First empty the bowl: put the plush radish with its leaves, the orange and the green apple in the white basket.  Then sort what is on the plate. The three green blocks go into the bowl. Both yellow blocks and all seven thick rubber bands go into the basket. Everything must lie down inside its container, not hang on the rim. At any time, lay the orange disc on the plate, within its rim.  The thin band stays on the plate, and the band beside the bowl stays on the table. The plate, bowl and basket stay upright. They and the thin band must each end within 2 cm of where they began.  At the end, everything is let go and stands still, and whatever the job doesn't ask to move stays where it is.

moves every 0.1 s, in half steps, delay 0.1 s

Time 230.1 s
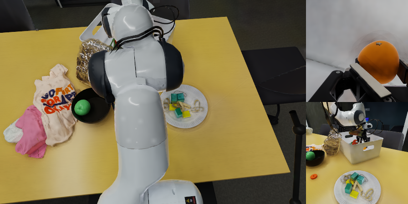C562 R481698446506598518401505509060e488595321

R506514531507506495490
R509500525507506495490
R508500519505506494490
R509502515504506495518
R509502515504506495518
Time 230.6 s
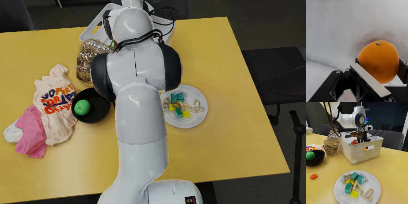C562 R481699449507598519401505510060e487599323

R507504511504506495518
R505504509502504497517
R502502507501502498508
hold
hold
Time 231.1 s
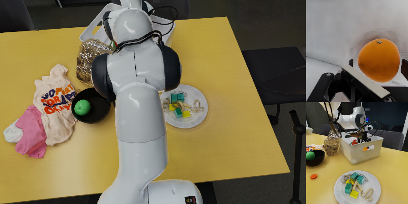C562 R482699450509598520401507512077e487600324

hold
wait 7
R499474492
R499448489
R491406463499504502500
R482368435499508502500
